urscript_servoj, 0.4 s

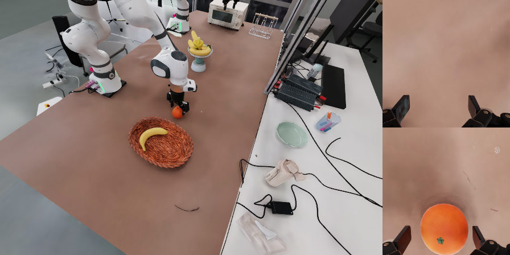R joints 1 20 0 -133 -1 153 -75, 519 -519 42, 0 0 -100, 98 -22 0, 89. L joints -15 -13 0 -128 1 115 20, 468 421 309, -1 0 -100, -54 -84 1, 87. Camera 837 -1081 768, -21 54 -81, 90 44 6
servoj([0.0167, 0.3431, -0.0042, -2.3228, -0.0164, 2.6655, -1.3032]) # right
rq_move(0) # right
servoj([-0.2569, -0.2254, 0.0038, -2.2376, 0.0093, 2.0030, 0.3465]) # left
rq_move(7) # left

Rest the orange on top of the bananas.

servoj([0.0205, 0.3710, -0.0084, -2.3163, -0.0294, 2.6913, -1.2913]) # right
rq_move(112) # right
